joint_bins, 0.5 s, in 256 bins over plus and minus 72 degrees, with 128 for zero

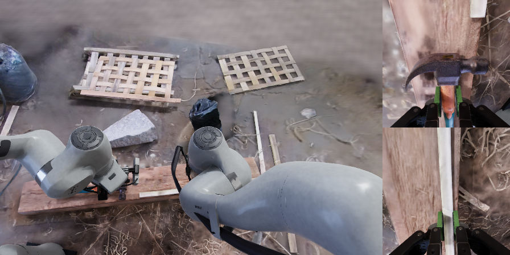R joints 39 12 8 -138 2 147 119, 322 -47 68, -6 -1 -100, -95 -30 6, 17. L joints -27 -14 -3 -167 5 144 40, 265 266 80, -9 12 -99, -96 -28 5, 24. Camera 83 -51 950, 46 8 -88, 16 -99 0

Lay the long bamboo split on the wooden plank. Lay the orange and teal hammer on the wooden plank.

128 128 128 128 128 128 128 1 129 128 127 128 128 128 128 1
